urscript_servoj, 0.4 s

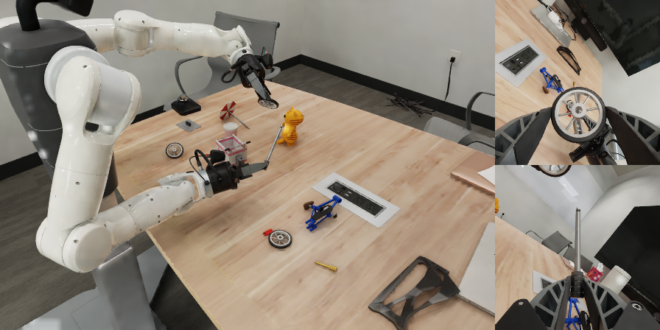R joints -123 -77 77 -110 -30 7 -47, 368 -278 141, 91 -40 13, -39 -68 62, 14. L joints 5 -88 11 -34 -94 48 -63, 488 -168 265, -26 -88 -40, -64 -15 75, 63. Camera -241 -856 752, 56 59 -58, 72 -69 0
servoj([-2.1432, -1.3429, 1.3477, -1.9279, -0.5189, 0.1206, -0.8197]) # right
rq_move(210) # right
servoj([0.0868, -1.5323, 0.1977, -0.5962, -1.6449, 0.8352, -1.0973]) # left
rq_move(52) # left

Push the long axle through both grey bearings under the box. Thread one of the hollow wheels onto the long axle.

servoj([-2.1446, -1.3165, 1.3085, -1.9285, -0.5799, 0.1290, -0.8131]) # right
rq_move(255) # right
servoj([0.0958, -1.5350, 0.2370, -0.6176, -1.7184, 0.8085, -1.0535]) # left
rq_move(185) # left
